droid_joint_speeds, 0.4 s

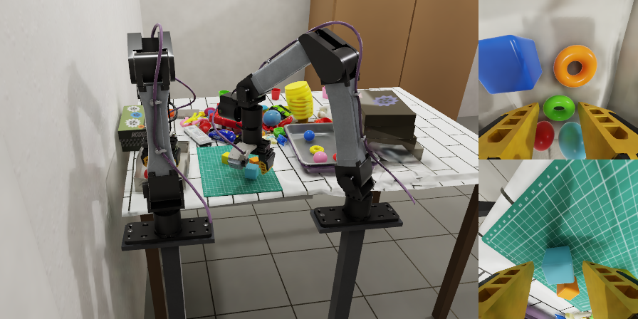R joints 45 106 69 -53 1 -101, 230 -6 30, 0 -2 -100, 57 82 -1, 63. L joints 4 102 61 -49 0 15, 295 255 19, -1 0 -100, -18 -98 0, 50. Camera -756 165 603, 87 -12 -48, -13 -99 0

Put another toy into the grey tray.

[0.00, 0.00, 0.00, 0.00, 0.00, 0.00, 0.32, 0.00, 0.00, 0.00, 0.02, 0.00, 0.00, 0.46]
